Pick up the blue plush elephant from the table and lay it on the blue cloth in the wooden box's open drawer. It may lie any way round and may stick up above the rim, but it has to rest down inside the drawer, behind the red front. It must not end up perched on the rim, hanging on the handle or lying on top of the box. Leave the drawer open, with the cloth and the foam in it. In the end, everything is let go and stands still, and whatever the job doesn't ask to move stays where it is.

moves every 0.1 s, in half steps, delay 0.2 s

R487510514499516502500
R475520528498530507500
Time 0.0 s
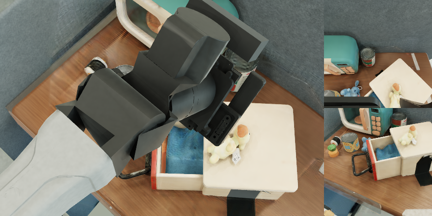C565 R517640318551568553573499432073

R465530537496544509500
R471540535493556512500
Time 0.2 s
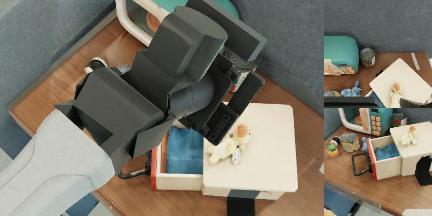C565 R517640318551568553573499431073

R478550525489564513500
R479556514488568516500
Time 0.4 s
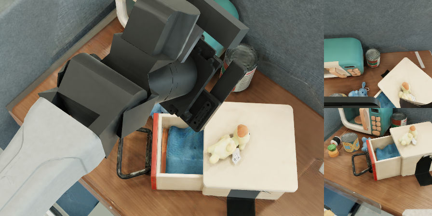C565 R512640323553568551569500428073

R476558505486568516494
R473558501483568515494
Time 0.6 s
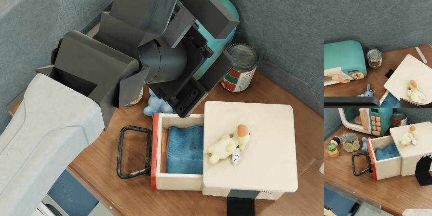C565 R510642328557569545561503420073

R473558499483566515500
R472558497483566513500
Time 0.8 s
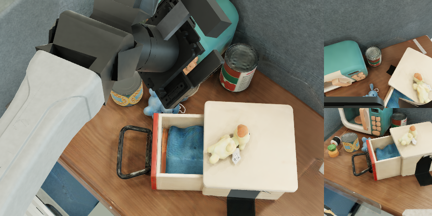C565 R507645332560572535546505411066

R471562494481564514500
R467564495481564514500
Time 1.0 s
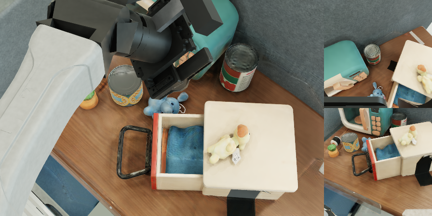C565 R505648335562575526533505406066

R463570496481562514500
R462572496480560512500
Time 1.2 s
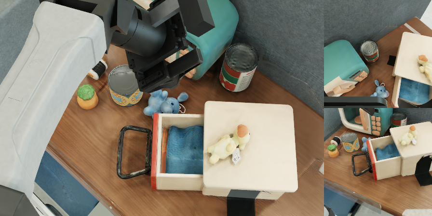C565 R503651338562577516519505402066

R473558485482546509500
R476554482481542507495
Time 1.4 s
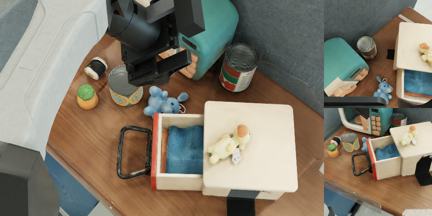C565 R501654340561579509509505400066

R481548478483540507495
R480548487483536507500
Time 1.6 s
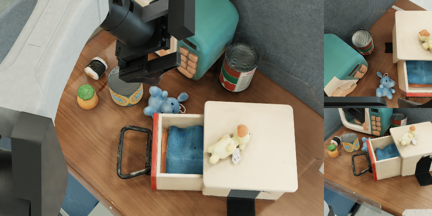C565 R498659342558581499494503400065

R481546485483528505500
R480542481481524505500
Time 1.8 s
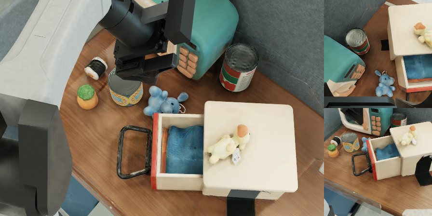C565 R497661343557582494485503401059

R482538480483522507500
R484536482483520507500
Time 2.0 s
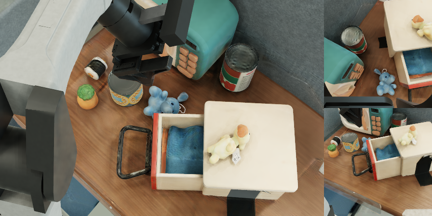C565 R496663344556582489478502402061

R482538482484518509500
R481540483484516509500
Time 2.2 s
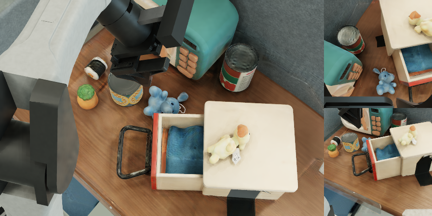C565 R496664344555583487475502403061

R479540483484516509500
R479538483484514509500
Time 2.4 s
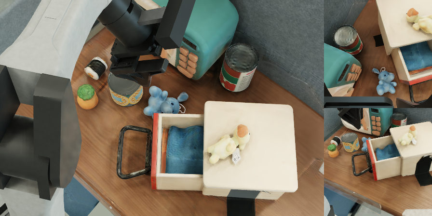C565 R496665345554583484470501405061

R480532481484510509500
R482526480486506508500
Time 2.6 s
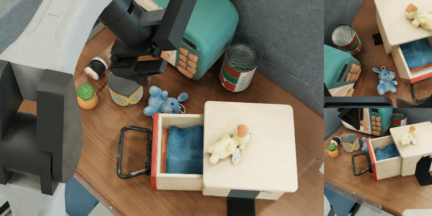C565 R496666345553583483467502406061

R484522480486504508500
R484522480485502506500
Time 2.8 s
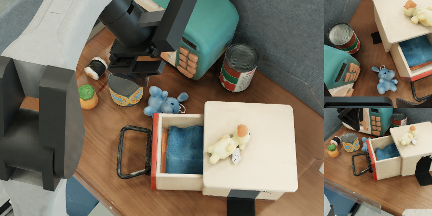C565 R495667345552583481464501407061

R486522479485502506500
R487520483487500506500
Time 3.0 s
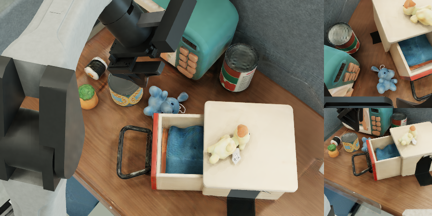C565 R495668345552583480464501407061

R492514488491500505500
R495508491494500502500
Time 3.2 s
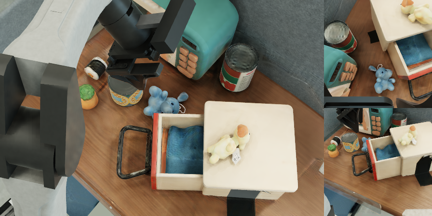C565 R494669344550583478463498407061

R498502494
hold
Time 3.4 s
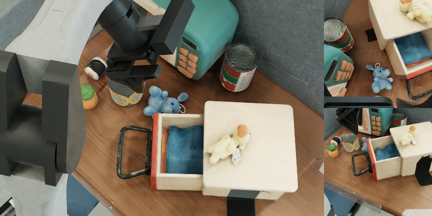C565 R493670343549584476463495407061

hold
hold
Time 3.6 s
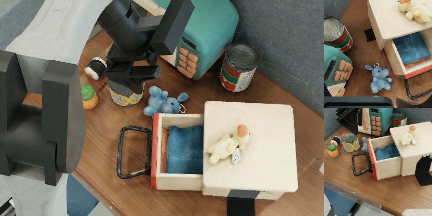C565 R493670343549584475463494407061

hold
R507528494497506497500
R513554488493514491500
R513552488493512491500
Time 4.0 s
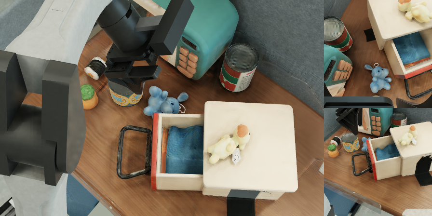C565 R493670343549583475463494407061

R518558489495514489500
R524550495500512485500
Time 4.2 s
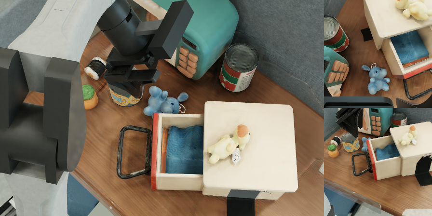C565 R493673341548583471460491409061

R527544499501512483500
R528544503503512482500
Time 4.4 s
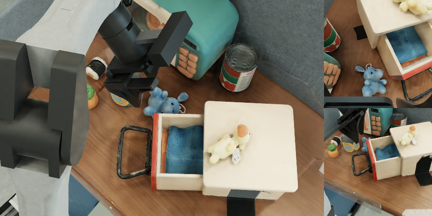C565 R492678339548581466457488410061

R528538504504510484500
R526532505504508486500
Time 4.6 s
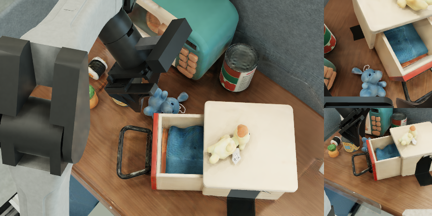C565 R493681338548580464455488412061

R524526506504506486500
R523522506505504488500
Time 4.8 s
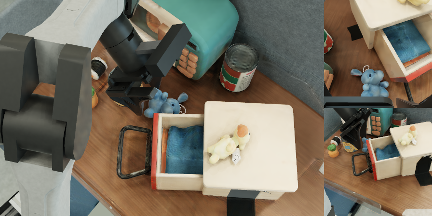C565 R494684338549579462452488413061

R522520504505504488500
R522522504503504489500
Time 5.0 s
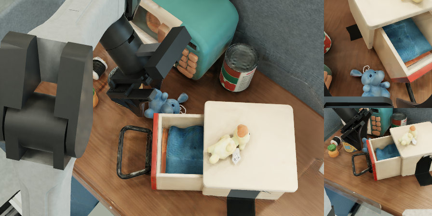C565 R494685338549578461451488414061

R522524504503504489500
R522524504503504489500
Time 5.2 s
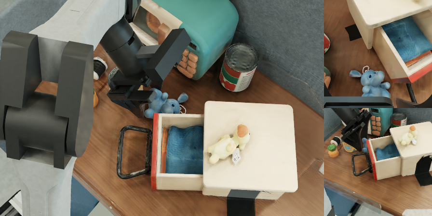C565 R494686338549578461450489414061

R520516505503504489500
R520510505504502491500
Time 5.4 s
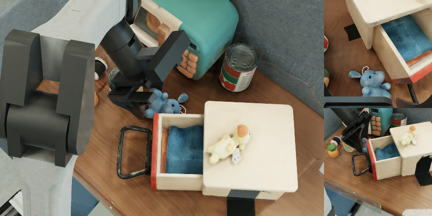C565 R494688338550577460449489415061

R518506505504500491500
R518504505504500493500
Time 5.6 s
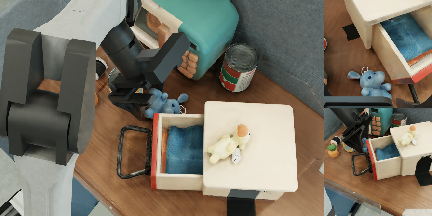C565 R495688337550577459448489415061

R518504505504500493500
R518504505504500493500
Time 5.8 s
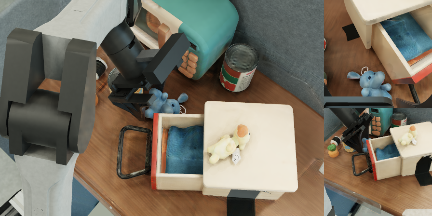C565 R495689337550576459448489415061

R516504504504500493500
R513504502503500495500
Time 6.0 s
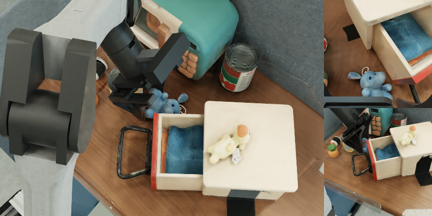C565 R495689338551576460448490415061

R509502502
R505498503
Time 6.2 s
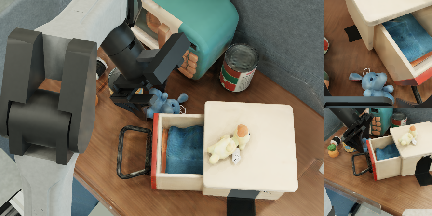C565 R496689338552575460448491415061

hold
hold
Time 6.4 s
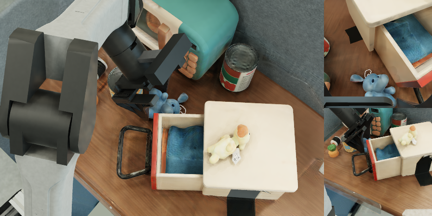C565 R497689338553575461448492415061

hold
R503498497
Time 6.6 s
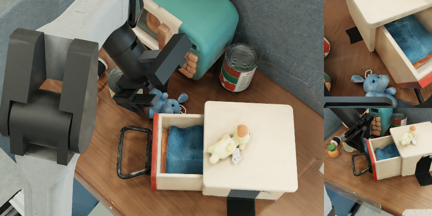C565 R497689338553575461448492415061

R507498494
R506498492
R506498492
R505494496500500500495
R505494496500500500495
